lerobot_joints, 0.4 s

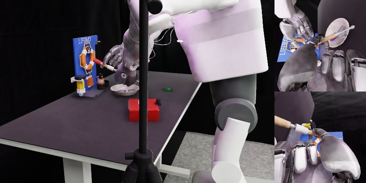R joints 84 -27 -12 87 1 -42 -21, 522 60 163, 23 91 -35, -42 42 81, 9, tips -44 -87 190, -44 -106 193, -28 -78 95, -8 -81 90, 11 -88 80. L joints 84 -50 -23 108 17 -40 -10, 417 45 115, 24 -93 -26, 15 30 -94, 11, tips -44 89 186, -45 110 188, -28 84 91, -7 86 85, 10 93 75. Camera -27 1183 391, 30 -91 -28, -95 -31 0
{"right_j1.pos": 84.2, "right_j2.pos": -27.3, "right_j3.pos": -11.6, "right_j4.pos": 87.1, "right_j5.pos": 1.2, "right_j6.pos": -42.2, "right_j7.pos": -20.7, "right_grip.pos": 9, "right_thumb_x.pos": -44.1, "right_thumb_y.pos": -87.1, "right_thumb_z.pos": 190.4, "right_index_x.pos": -44.4, "right_index_y.pos": -106.1, "right_index_z.pos": 192.6, "right_middle_x.pos": -28.2, "right_middle_y.pos": -78.2, "right_middle_z.pos": 95.3, "right_ring_x.pos": -7.9, "right_ring_y.pos": -80.7, "right_ring_z.pos": 89.9, "right_little_x.pos": 11.0, "right_little_y.pos": -88.4, "right_little_z.pos": 80.3, "left_j1.pos": 84.3, "left_j2.pos": -49.6, "left_j3.pos": -22.7, "left_j4.pos": 108.2, "left_j5.pos": 16.7, "left_j6.pos": -40.0, "left_j7.pos": -10.4, "left_grip.pos": 12, "left_thumb_x.pos": -44.5, "left_thumb_y.pos": 88.9, "left_thumb_z.pos": 186.2, "left_index_x.pos": -44.9, "left_index_y.pos": 110.1, "left_index_z.pos": 188.1, "left_middle_x.pos": -28.5, "left_middle_y.pos": 83.9, "left_middle_z.pos": 90.9, "left_ring_x.pos": -7.2, "left_ring_y.pos": 86.0, "left_ring_z.pos": 85.3, "left_little_x.pos": 10.4, "left_little_y.pos": 93.1, "left_little_z.pos": 74.7}

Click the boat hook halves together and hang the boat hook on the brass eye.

{"right_j1.pos": 84.2, "right_j2.pos": -27.3, "right_j3.pos": -11.6, "right_j4.pos": 87.1, "right_j5.pos": 1.2, "right_j6.pos": -42.2, "right_j7.pos": -20.7, "right_grip.pos": 0, "right_thumb_x.pos": -44.5, "right_thumb_y.pos": -86.5, "right_thumb_z.pos": 190.7, "right_index_x.pos": -44.3, "right_index_y.pos": -105.8, "right_index_z.pos": 192.5, "right_middle_x.pos": -28.2, "right_middle_y.pos": -78.2, "right_middle_z.pos": 95.3, "right_ring_x.pos": -7.9, "right_ring_y.pos": -80.7, "right_ring_z.pos": 89.9, "right_little_x.pos": 11.0, "right_little_y.pos": -88.4, "right_little_z.pos": 80.3, "left_j1.pos": 86.3, "left_j2.pos": -49.0, "left_j3.pos": -24.2, "left_j4.pos": 107.5, "left_j5.pos": 18.4, "left_j6.pos": -39.5, "left_j7.pos": -9.8, "left_grip.pos": 0, "left_thumb_x.pos": -44.8, "left_thumb_y.pos": 88.4, "left_thumb_z.pos": 186.5, "left_index_x.pos": -44.9, "left_index_y.pos": 110.0, "left_index_z.pos": 188.1, "left_middle_x.pos": -28.4, "left_middle_y.pos": 83.8, "left_middle_z.pos": 91.0, "left_ring_x.pos": -7.2, "left_ring_y.pos": 86.0, "left_ring_z.pos": 85.3, "left_little_x.pos": 10.4, "left_little_y.pos": 93.1, "left_little_z.pos": 74.7}
